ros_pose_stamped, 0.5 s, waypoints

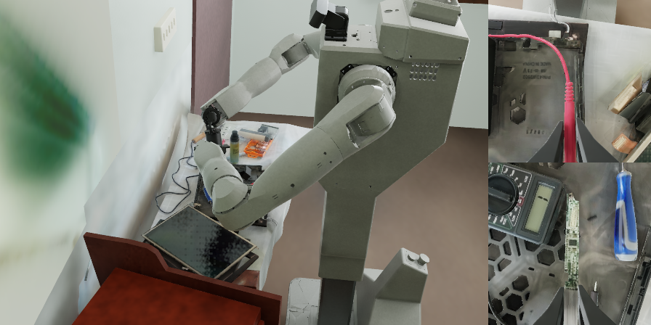R 478 -172 88, -19 37 -91, 93 37 -4, 12. L 394 20 104, -41 -2 -91, -9 100 2, 11. Camera 147 1574 1339, 11 -82 -56, -99 -13 0
right_pose: {position: {x: 0.4782, y: -0.1724, z: 0.0883}, orientation: {x: -0.550, y: -0.807, z: -0.102, w: 0.187}}
right_gripper: {position: 0.0117}
left_pose: {position: {x: 0.3944, y: 0.0200, z: 0.1044}, orientation: {x: 0.047, y: -0.976, z: 0.001, w: 0.210}}
left_gripper: {position: 0.0107}

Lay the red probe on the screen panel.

right_pose: {position: {x: 0.4959, y: 0.0142, z: 0.1091}, orientation: {x: -0.597, y: -0.771, z: -0.119, w: 0.185}}
right_gripper: {position: 0.0000}
left_pose: {position: {x: 0.3920, y: 0.1234, z: 0.1075}, orientation: {x: 0.329, y: -0.919, z: 0.071, w: 0.204}}
left_gripper: {position: 0.0000}
